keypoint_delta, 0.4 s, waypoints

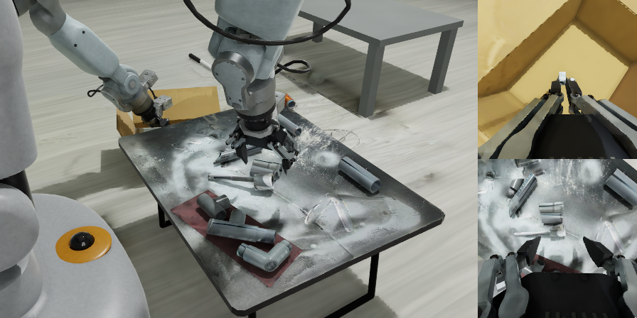R 52 494 739, 14 92 35, 91 2 -42, 80. L -219 761 1298, 35 86 38, 79 -5 -62, 10. Camera 823, 0 54 84, 100 0 0

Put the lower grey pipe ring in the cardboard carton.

R495509526500492515510491517 L497523508491501507507500495
